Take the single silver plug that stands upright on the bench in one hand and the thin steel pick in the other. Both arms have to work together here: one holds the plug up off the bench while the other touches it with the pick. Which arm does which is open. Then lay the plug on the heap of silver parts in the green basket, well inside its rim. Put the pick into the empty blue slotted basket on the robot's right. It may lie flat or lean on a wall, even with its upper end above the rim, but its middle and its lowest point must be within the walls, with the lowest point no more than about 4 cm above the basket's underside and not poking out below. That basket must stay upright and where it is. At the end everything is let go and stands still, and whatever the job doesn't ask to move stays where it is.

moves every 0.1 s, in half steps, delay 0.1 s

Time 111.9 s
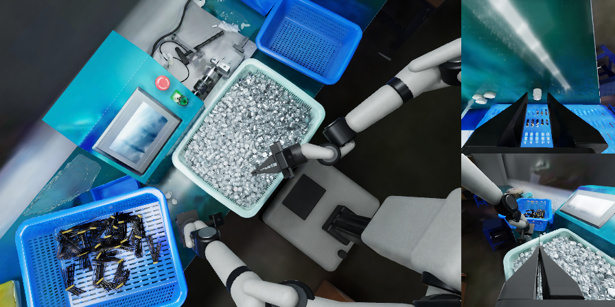C584 R512694258410524463462500592002e622647315 L458750215463592490525500403034e526636194

L501502503500500500466
L503500505500500500481
L501500503501500498489
L501500503501500498489
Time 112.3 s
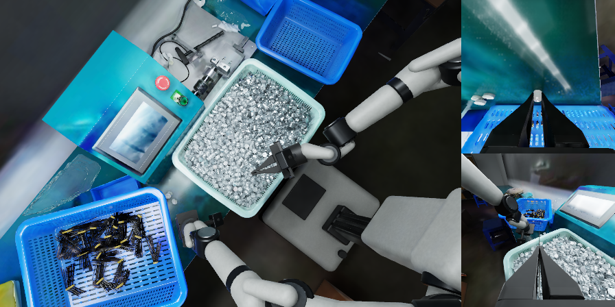C584 R512694258410524463462500592002e622647315 L458751216463592490525500403012e526635194

L501500503500500500489
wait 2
L506476500
L510450501
L522430492505494491490
L525422475511486485490
L532428473514482477490
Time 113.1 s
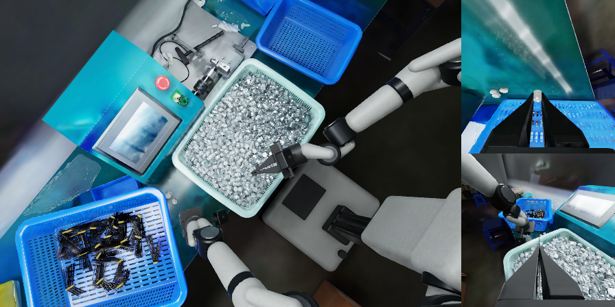C584 R512694258410524463462500592002e622647315 L464740218469595495527504404012e527627189

L541436484515482473490
L545436504518482472490
L548430520520482473490
L545422530520482473490
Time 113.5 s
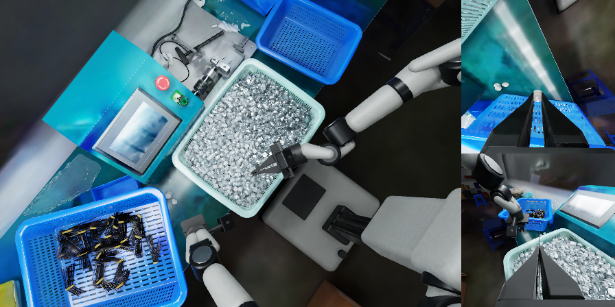C584 R512694258410524463462500592002e622647315 L474728218489599503540507409012e530616180

L548424533520482473490
L550422540520482473490
L553422543518482472490
L551422549520482473490
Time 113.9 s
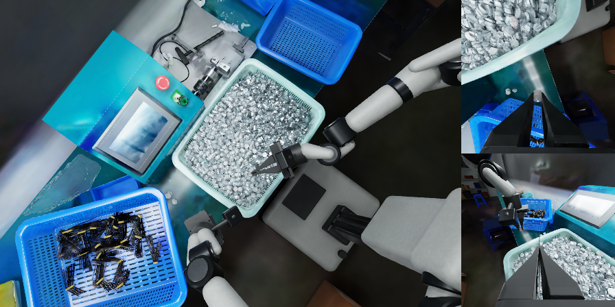C584 R512694258410524463462500592002e622647315 L485714226509598516553509416012e533609174

L550424553520484473490e518480464
L551426551520484471490e516486465
L551430551518482470490
L547440543516480472490
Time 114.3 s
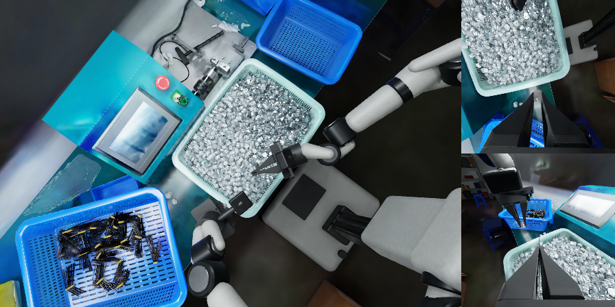C584 R512694258410524463462500592002e622647315 L496699238526591532564509423012e536605169

L544438551518482472490
L538438551520482473490
L535446546518482470490
L533456539518482470490
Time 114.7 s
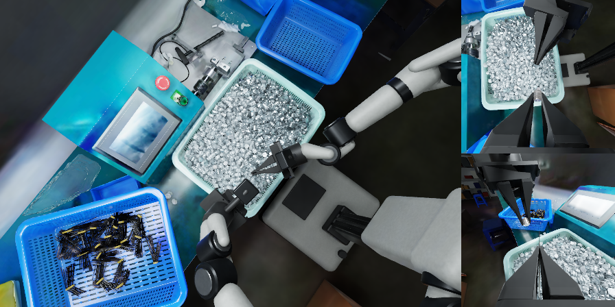C584 R512694258410524463462500592002e622647315 L504687248538579548574505433012e537604166

L529458539518484472490
L517480518510490482490
L506496502503496492490
L501500496
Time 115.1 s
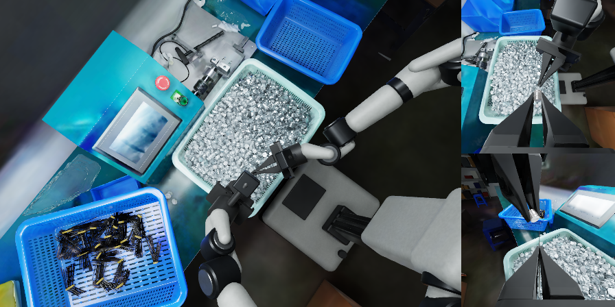C584 R512694258410524463462500592002e622647315 L508682253543570557579501438012e538604165

hold
hold
hold
hold
hold
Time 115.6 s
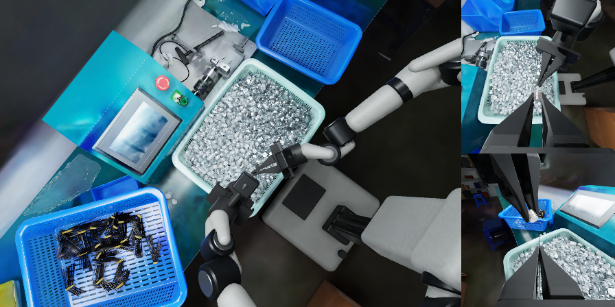C584 R512694258410524463462500592002e622647315 L508682253544570557579500439012e538604165

hold
R501494496
R500488494
R499484491
R497482495
R497486497
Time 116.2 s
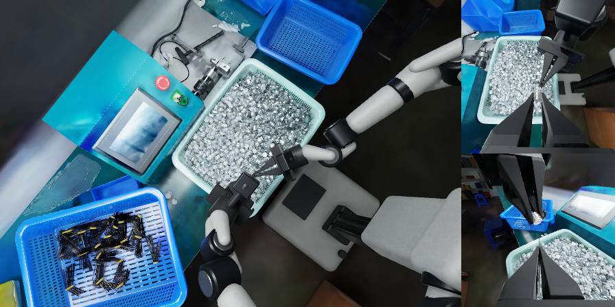C584 R513692256411524462461500592002e622647315 L508682253544570557579500439012e538604165

R498490499e504508501
R497496501e504510499
hold
R502506501
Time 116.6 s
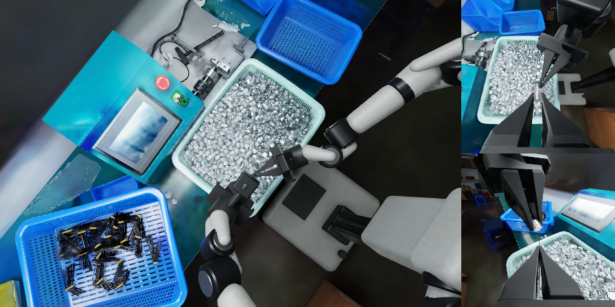C584 R512690256410523462461500592002e622647315 L508682253544570557579500439012e538604165

R502504501
hold
R496502501
R492504499
R492502497
R494502494
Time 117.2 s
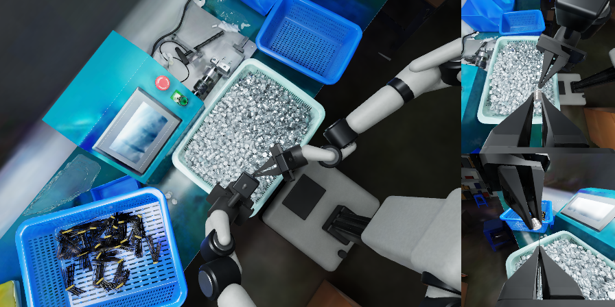C584 R512691256410524463461500592002e622648315 L508682253544570557579500439012e538604165

R494498494e501520498
R493498496e503522497
R496496492
R496498492
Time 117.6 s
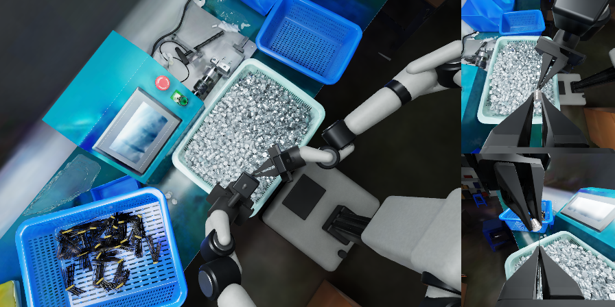C584 R511691256410524463462500592002e622650315 L508682253544570557579500439012e538604165

R494494494
R492494493
R494494494e501518496
R496492494e503516497
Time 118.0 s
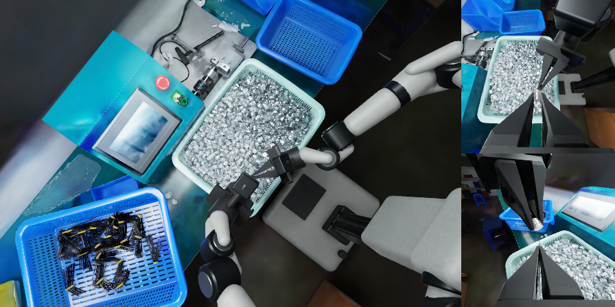C584 R510691255410525464462499593002e622651314 L508682253544570557579500439012e538604165

R500494494
R500494494
R500494494
R499496496
R499496496
R499496496
R499496496
R499496496
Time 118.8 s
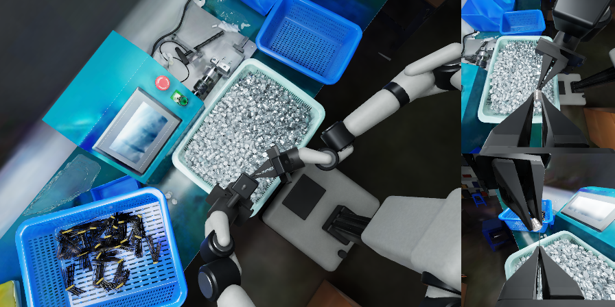C584 R510691255410525464462500593002e622652314 L508682253544570557579500439012e538604165

R499498497
R499496497
R501494498
R501494498
R501494498
R501494496e509516499
R503494497e511520497
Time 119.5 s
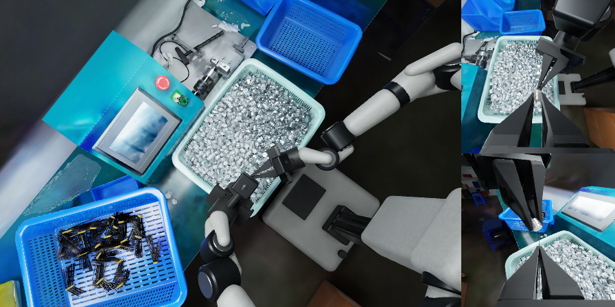C584 R510691255410526464462499593002e623653314 L508682253544570557579500439012e538604165

R504494495
R504496495
R501496496
R501496496
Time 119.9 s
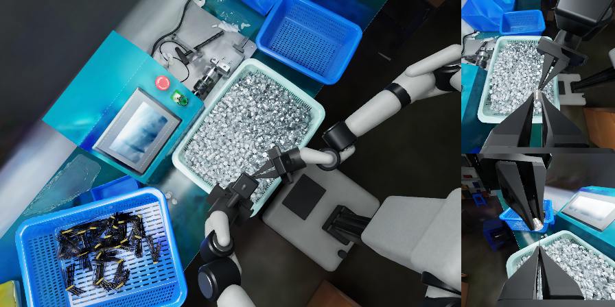C584 R511691255410525463462500593002e624655314 L508682253544570557579500439012e538604165

R504496495e509522497
R504496495e512526496
R511502506
R519510519
R526514549501506490498
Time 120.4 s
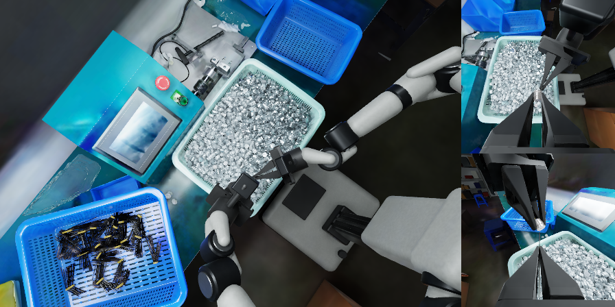C584 R513689254411523461460500592001e627656315 L508682253544570557579500439012e538604165

R530524575503514480500
R516522565505514485500e535492510 L497500497
R516520566505514485500e534494507 L497500497
R526526568503514480500 L497500497
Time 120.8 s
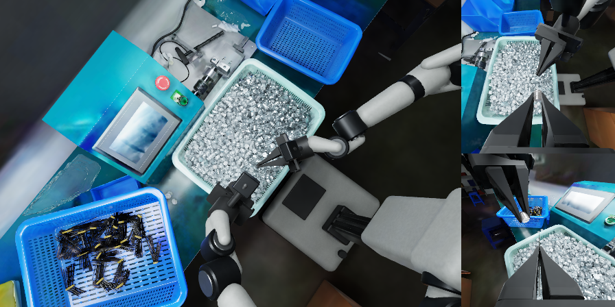C584 R516690264411530467466503594002e633652317 L508682253544569557579500439012e538604165

R532534587503516473498
R528528592504516474498 L499506504497500503490
R527522589506514477498 L499512508492500506490
R528520585505514479498 L500514513491500509490
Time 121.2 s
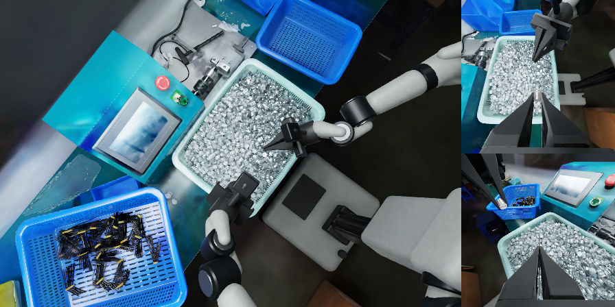C584 R522694277414544474475509596002e639647318 L508683254543571556580499439012e538604165

R520516561504510487498 L501508509494500506490
R521518562504510487498 L503510509492500506490
R526522572503512480498 L501518511489500507490
R530522592505516479498 L504520518489502509490
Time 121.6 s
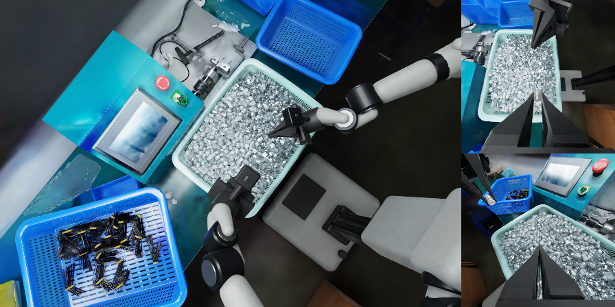C584 R526696287417552477480511597002e642642319 L508685256539576552580500440012e537604168

R520514568506512487498 L503512511492502506490
R523520563505510485498 L503512509492502506490
R528524575503512480498 L501516511489500509490
R530520594503514478498 L501520517488500511490
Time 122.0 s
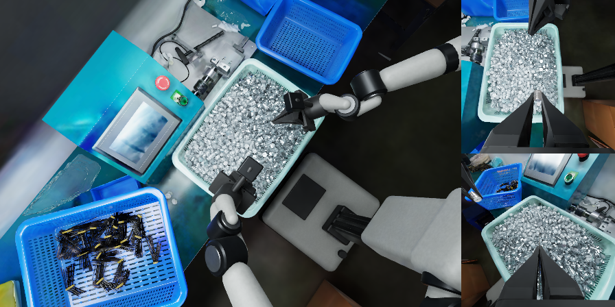C584 R529698297422559482487512598002e645638319 L508688258536581547580499440012e536603171

R521514568504510487498 L503512511494502506490
R521514562504510487498 L503512511492502506490
R529522571502512482498 L500516513489500509490
R533522591503516478498 L502518520488500511490
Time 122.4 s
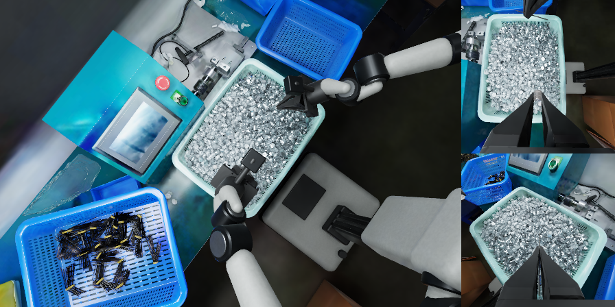C584 R533700308427567486493513599002e646634319 L509691261532585542580499440012e535603175

R524514567504512487498 L502510513494500506490
R524514561504510487498 L499512508492500506490
R529520571502512482498 L497518509489500509490
R533522591503516478498 L499520516488502511490
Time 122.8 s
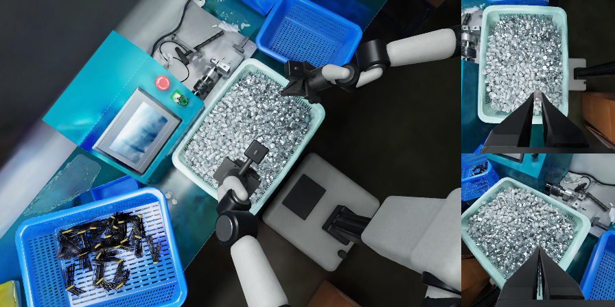C584 R537703320433574491501512599002e646632320 L509694264528589537580499440012e534603179

R522512560504510487498 L500512513492502506490
R521512551502508488498 L496512511491500508490
R528518562502510482498 L494514511489498509490
R534522587503516478498 L496516518488500511490
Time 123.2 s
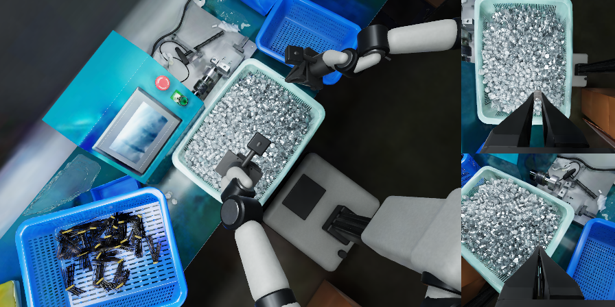C584 R541706330440580496507511599002e645631320 L509697267524592531580499440012e533603184

R523512556503510486498 L498510512493500508490
R520514549500510487498 L496512511493500508490
R526522561500512481498 L494516511489500509490
R533524585503516478498 L497518516488500511490
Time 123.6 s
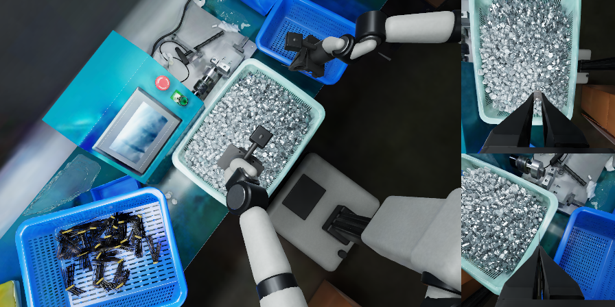C584 R545709340448586498515511598002e642632320 L509699270520595525580499441012e533604189

R523514556504510487498 L501512511494502506490
R522516547503508486498 L497512509492500506490
R528524560501512479498 L493516508489498509490
R535528579502516475498 L499520515486500510490
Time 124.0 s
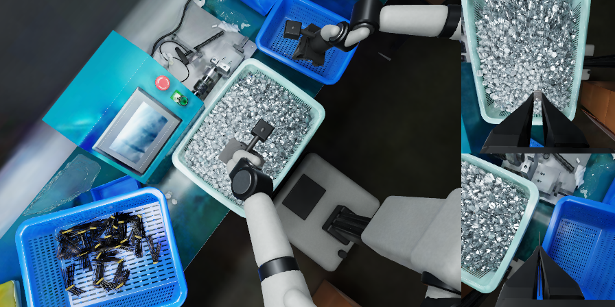C584 R549714351458591502522508597002e637633320 L508702272515597520581500442012e533605195

R532528574503516473498 L504522518486502510490
R531532565503516473498 L499524516486500510490
R526530555501514477498 L496520511489500509490e497516528
R525538551501512484498 L499520510489500509490
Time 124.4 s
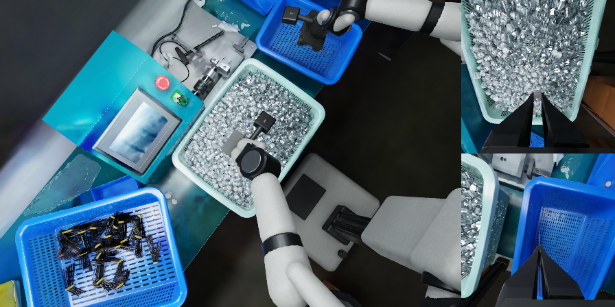C584 R554720364474596506532503595002e627636319 L509706275509599511581499441012e533606202

R527544551501508490498 L500520513489500509490
R533552553499508489498 L501516517489502509490
R530566537499506491498 L502518513489502509490
R519576513 L501520509489500509490
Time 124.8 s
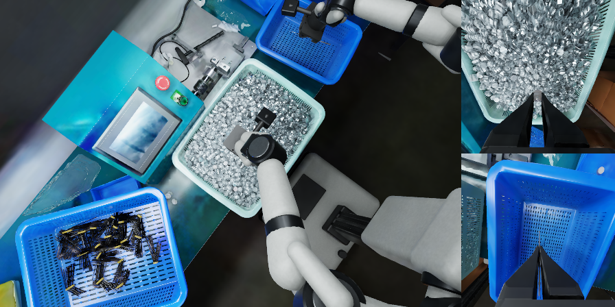C584 R558728375480598509536499593002e618640317 L509709278503600504581500441012e533609208

R511578497 L500518506489500509490
R515556501 L499514502492500506490
R520544504 L497514501492500506490
R519538506e493524496 L494516498489500507490
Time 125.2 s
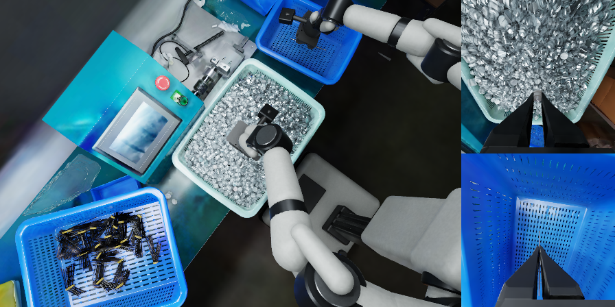C584 R557738374479598507535501594002e613646315 L509712279498600499581501441012e534611214

R516538503 L500516500489500507490
R522540499 L502514501492500506490
R519534500 L498510499492500504490
R518520502 L495506496
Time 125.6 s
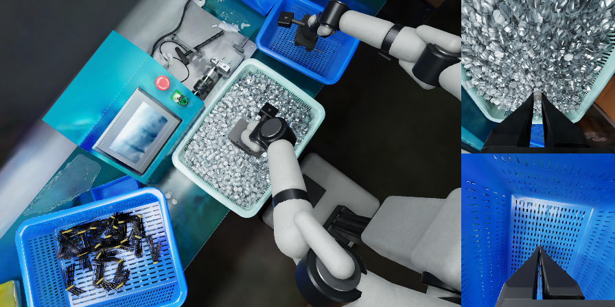C584 R557744374479598507535501594002e611649314 L510714280495600493581501441012e535613217

R518516502 L497508497495500503490
R520518504 L497512495494500504490
R518522504 L497514495492500506490
R521524501 L497512497492500506490
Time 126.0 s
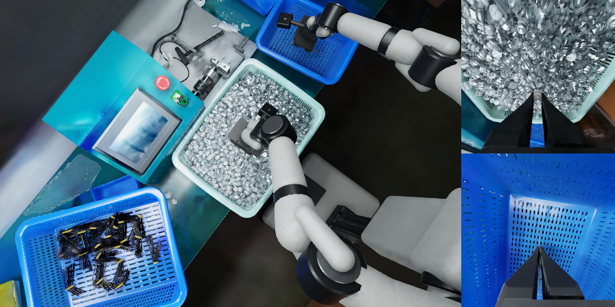C584 R557745374479597507535500594002e609650313 L509716280492599490581500441012e536614220

R521522501 L498510499492500506490
R520520503 L499510497492500504490
R520514503 L499508496
R519512500 L497504495
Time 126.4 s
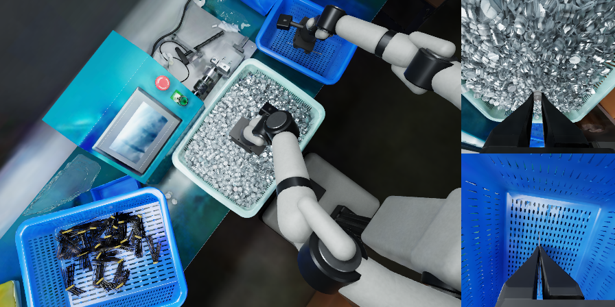C584 R557747374479597507535501594002e608651312 L510717281490599487581500441012e537615222

R520510503 L496500494
R522510503 L496500494
R520510503 L496500494
R522510503 L496500494
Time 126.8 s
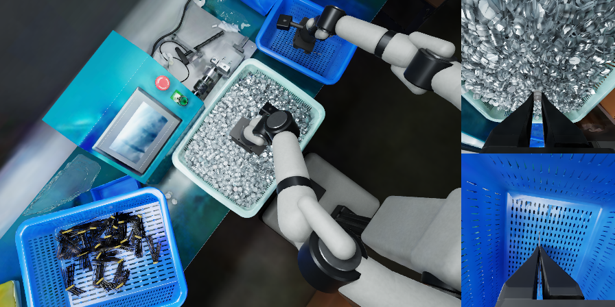C584 R557747374479597507535501594002e608651312 L510717280490599487581500441012e537615222

R518508504 L497500497
R511504504
R508502503
hold
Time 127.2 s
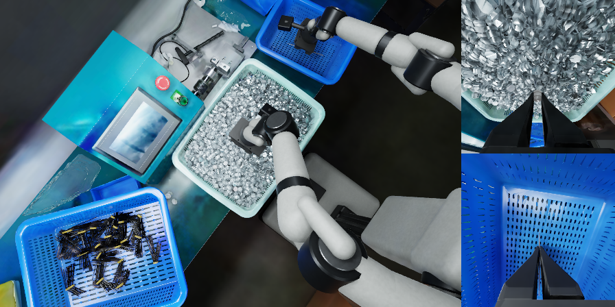C584 R559748374480598507536500593002e608652312 L509717280490599486581500441012e537616222

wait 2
L500504500
L500508500
L500512500
L500514500
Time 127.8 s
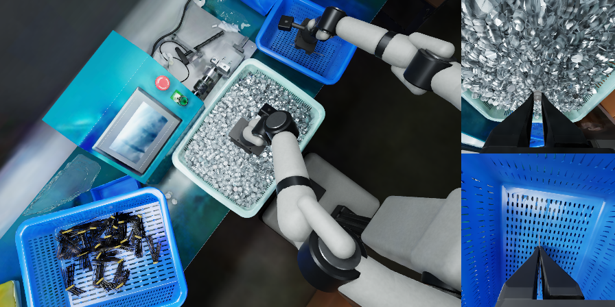C584 R559749374480598507536500593002e608652312 L509718280490598486581500441012e537616222

L500512500
L502512501
L501514503
L504516501
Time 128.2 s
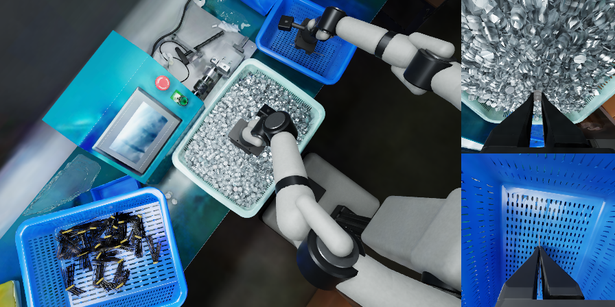C584 R559749374480598507536500593002e608652312 L508719280489598486581500442012e537617223

L500500500500500500490
L500500500
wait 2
R500500500500500500516 L502502501500500500514
R500500500500500500516 L502502501500500500513
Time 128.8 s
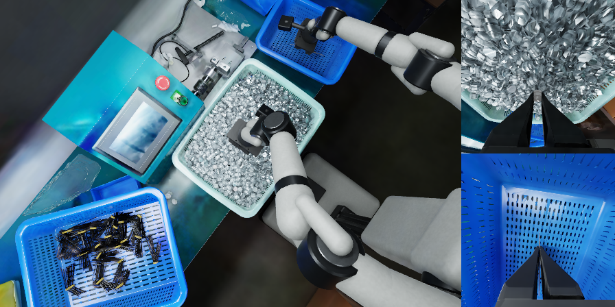C584 R559749374480598507536500593005e608652312 L508719280489598485581501442013e537617223

R500500500500500500513 L501502503500500500511
hold
hold
hold
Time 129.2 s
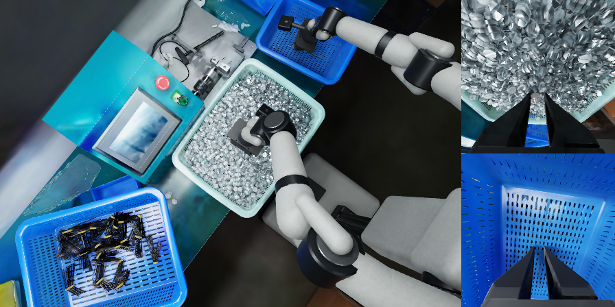C584 R559749374480598507536500593017e608652312 L508720280489598485581501442024e537617223

hold
R500488500 L501494498
R500476500 L501486496
R501442504 L502470488500500500512
R499412510 L499452483500500500512
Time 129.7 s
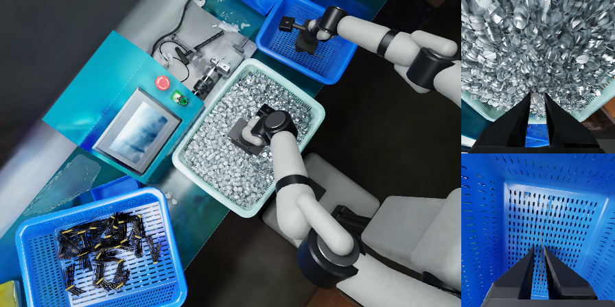C584 R559745372481598506536502593017e611649314 L509718280489598486581501441029e537615222

R499386515 L496438475500498500507
R505380516 L496432473
R506384513 L501430473
R505390510 L500430475
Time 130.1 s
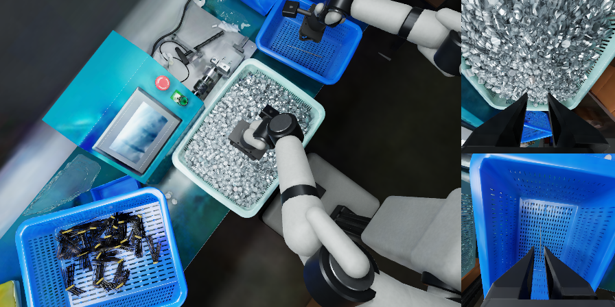C584 R559723373481598506536501593017e619639317 L509706275489598486580501441035e538607217

R504436506 L499456483
R501478503 L497484491
R503506497 L504500495
R504508495 L505502497
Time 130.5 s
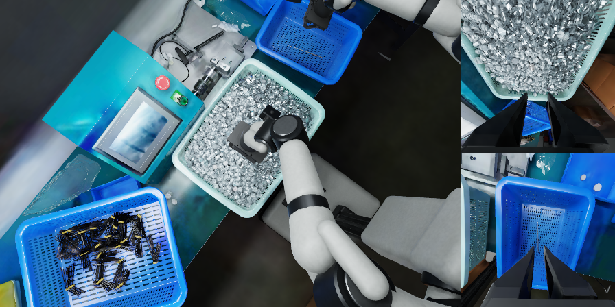C584 R558714375480598508537500593017e621633318 L508700274487598486581502441035e539602214

R503506497 L505502497
R503506497 L505502497
R501504496 L505500497
hold
hold
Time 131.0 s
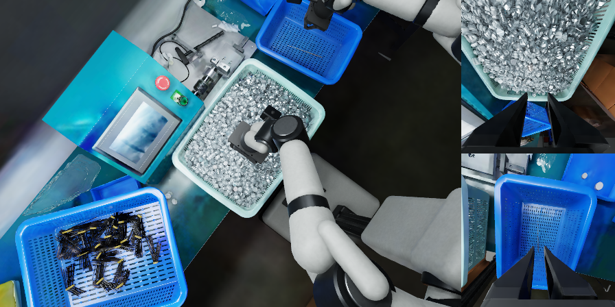C584 R559714374480598508536500593017e621633318 L509700273488598486581501441035e539602214

hold
hold
hold
hold
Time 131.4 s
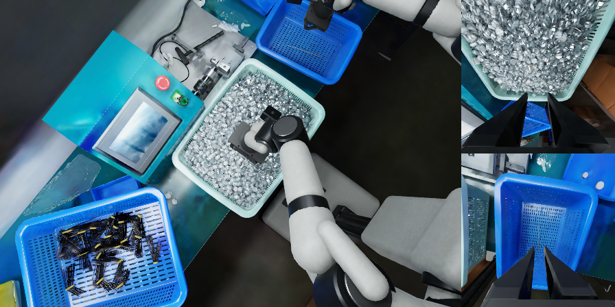C584 R559714374480598508536500593017e621633318 L509700273488598486581501441035e539602214

hold
hold
hold
hold
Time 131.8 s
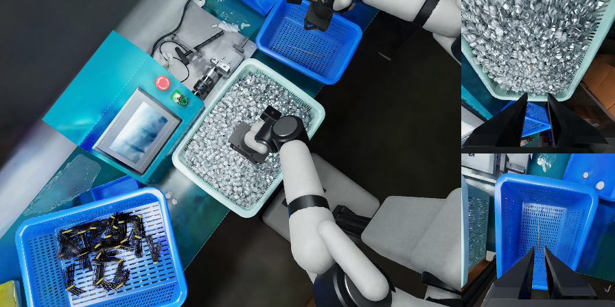C584 R559714374480598508536500593017e621633318 L509700273489598486581501441035e539602214

hold
hold
hold
hold
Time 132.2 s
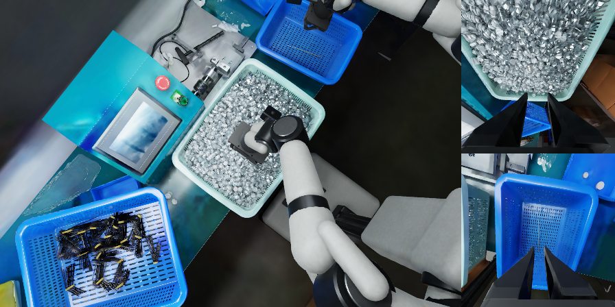C584 R559714374480598508536500593017e621633318 L509700273489598486581501441035e539602214

done
